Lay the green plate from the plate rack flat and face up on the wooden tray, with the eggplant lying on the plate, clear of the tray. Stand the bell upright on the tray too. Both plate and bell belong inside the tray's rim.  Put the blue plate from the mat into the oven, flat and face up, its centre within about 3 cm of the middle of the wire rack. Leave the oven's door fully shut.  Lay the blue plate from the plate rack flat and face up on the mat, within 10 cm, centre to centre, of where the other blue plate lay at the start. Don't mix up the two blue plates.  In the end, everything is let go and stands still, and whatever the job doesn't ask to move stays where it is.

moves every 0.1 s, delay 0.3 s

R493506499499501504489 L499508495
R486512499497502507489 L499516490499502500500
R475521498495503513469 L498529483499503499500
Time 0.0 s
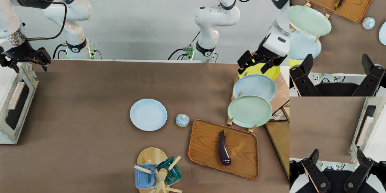C554 R407647380495599515402498482088e407587489 L606640381495600508401496488088e611586494

R468529498493504517479 L497539476498505499500
R472526501493503515480 L496537478499505499500
R472525504492503516476 L497539477499505499495
R470523506491503517479 L497538476498506498495
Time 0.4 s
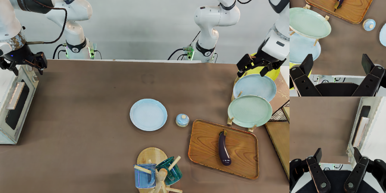C554 R403650379488598514402491484069e407587489 L606644379495600507401496489088e611586493

R474518507491503516480 L498532479498505498495
R473521508491503516476 L498534479498506498500
R471522507491503517480 L498536477498506497500
R475519506491503515480 L499532480498505497500
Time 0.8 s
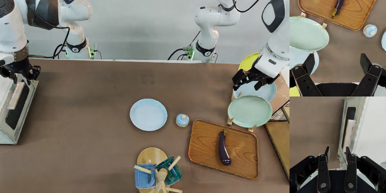C554 R392660377471595508405472488036e407586490 L604657372495600507400495493083e611588487

R476520506492503514484 L499533480498505497500
R476519505492502514487 L499532479498506497500
R478519505493502511484 L499533478497506497495
R482519505494501508495 L499534478497506496495
